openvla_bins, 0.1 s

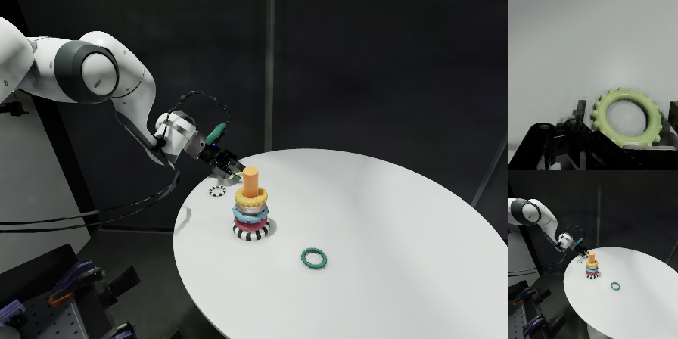R -48 18 982, 82 55 14, -18 48 -86, 78. Camera 512, -2 -87 -49

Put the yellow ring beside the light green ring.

128 128 128 128 128 128 254
